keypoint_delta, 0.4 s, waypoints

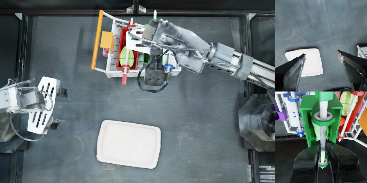R 53 642 234, 1 97 26, -100 0 6, 5. L -221 711 41, 18 98 -3, 21 -1 98, 61. Camera 862, 1 99 14, 100 -1 0

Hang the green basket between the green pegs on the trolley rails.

R496519512502499496512500498 L500500500501500504499500496
